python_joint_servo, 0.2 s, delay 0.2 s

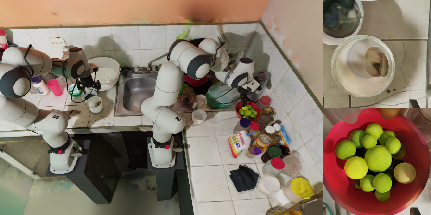R joints -42 12 -24 -128 -7 150 40, 227 -863 176, -5 -25 -97, -99 17 1, 87. L joints -13 -21 -11 -157 -6 135 -18, 348 163 190, -1 0 -100, 0 -100 0, 88. Camera -599 -267 1189, 62 -3 -78, -5 -100 0
right.servo_j([-0.739, 0.204, -0.418, -2.236, -0.117, 2.623, 0.696])
right.gripper.move(0.087)
left.servo_j([-0.219, -0.364, -0.189, -2.741, -0.104, 2.362, -0.320])
left.gripper.move(0.088)

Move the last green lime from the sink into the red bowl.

right.servo_j([-0.730, 0.175, -0.427, -2.257, -0.134, 2.616, 0.705])
right.gripper.move(0.088)
